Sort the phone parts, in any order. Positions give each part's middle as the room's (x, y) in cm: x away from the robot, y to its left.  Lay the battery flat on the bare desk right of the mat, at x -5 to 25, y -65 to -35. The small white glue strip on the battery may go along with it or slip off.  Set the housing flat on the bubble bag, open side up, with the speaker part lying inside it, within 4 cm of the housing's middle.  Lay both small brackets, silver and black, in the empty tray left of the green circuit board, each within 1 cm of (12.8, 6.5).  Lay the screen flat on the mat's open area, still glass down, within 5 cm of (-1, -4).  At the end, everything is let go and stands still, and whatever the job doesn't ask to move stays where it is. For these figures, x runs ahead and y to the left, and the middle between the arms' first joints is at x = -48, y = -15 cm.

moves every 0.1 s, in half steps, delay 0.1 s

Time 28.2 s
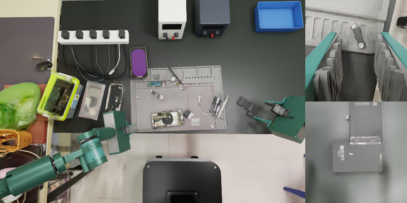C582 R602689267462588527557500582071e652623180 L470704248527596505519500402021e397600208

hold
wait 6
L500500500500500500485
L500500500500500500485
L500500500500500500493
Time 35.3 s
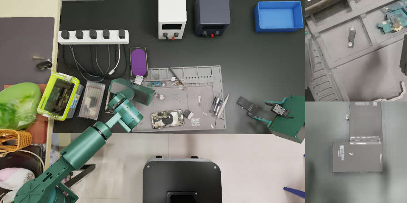C582 R602689267462588527557500582071e652623180 L480697295514593534594499465061e434601214

L498488502500500500513
hold
hold
hold
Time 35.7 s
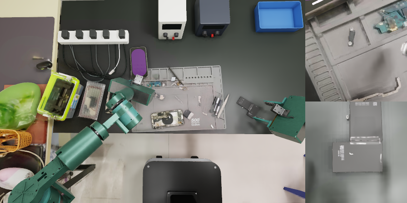C582 R602689267462588527557500582071e652623180 L480695295515593534593498465080e433601214

hold
L524504497506500500500e510508493
L583512488518504497500e533520476
L630512473524512491500e548528464
L618506464519514489500e538524468
L551504481508506496500e515510485
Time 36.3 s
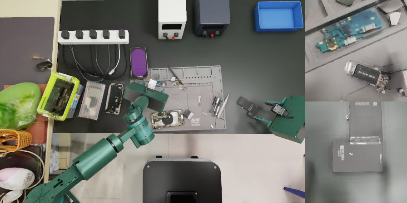C582 R602689267462588527557500582071e652623180 L498696292520587545592499461080e438604210

L508502496
hold
hold
hold
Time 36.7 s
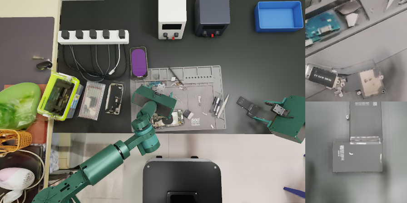C582 R602689267462588527557500582071e652623180 L503697289522586547591499459080e440605208

L498502500
L496504502
L494506502
L494506502
L494506502
L494504500
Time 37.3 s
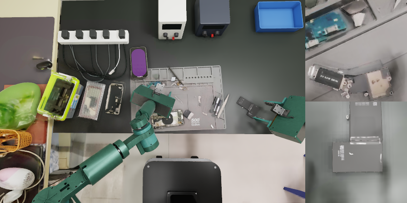C582 R602689267462588527557500582071e652623180 L501698290521586547591499460080e440605208

L496506500
L498508502500498500500
L498508500
L498508500
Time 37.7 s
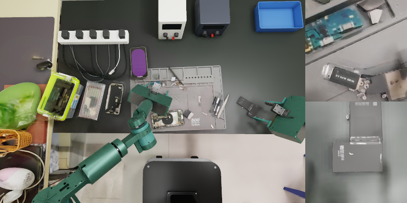C582 R602689267462588527557500582071e652623180 L498699291520586547592500461080e440606208

L498508500
L500506500
hold
hold
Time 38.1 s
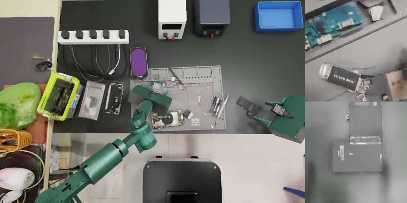C582 R602689267462588527557500582071e652623180 L498700291520586547592500461080e441606207

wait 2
L502500496
L506500494
L506502496
L506500496
